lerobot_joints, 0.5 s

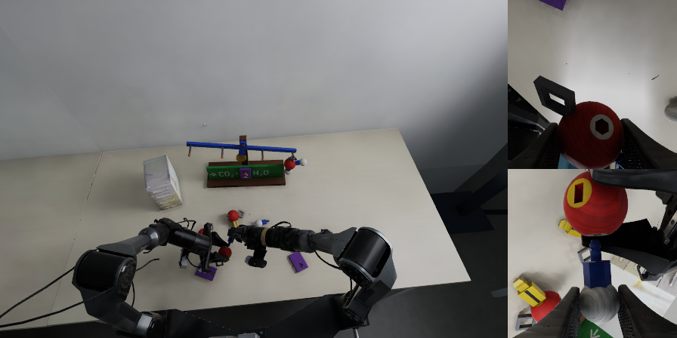R joints 46 99 -37 -37 -26 -84, 246 34 114, 36 75 -56, -4 61 79, 29. L joints -17 102 -38 -67 53 -59, 197 74 86, -14 -71 -69, 98 -1 -19, 45. Camera -87 -25 983, 56 -3 -83, -9 -100 -3
{"right_j1.pos": 45.5, "right_j2.pos": 99.1, "right_j3.pos": -37.2, "right_j4.pos": -36.8, "right_j5.pos": -25.9, "right_j6.pos": -84.0, "right_grip.pos": 29, "left_j1.pos": -16.8, "left_j2.pos": 101.6, "left_j3.pos": -37.5, "left_j4.pos": -67.2, "left_j5.pos": 53.3, "left_j6.pos": -58.7, "left_grip.pos": 45}

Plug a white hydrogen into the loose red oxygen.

{"right_j1.pos": 47.0, "right_j2.pos": 99.4, "right_j3.pos": -36.9, "right_j4.pos": -33.1, "right_j5.pos": -26.0, "right_j6.pos": -86.4, "right_grip.pos": 0, "left_j1.pos": -16.8, "left_j2.pos": 101.6, "left_j3.pos": -37.5, "left_j4.pos": -67.2, "left_j5.pos": 53.3, "left_j6.pos": -58.7, "left_grip.pos": 0}
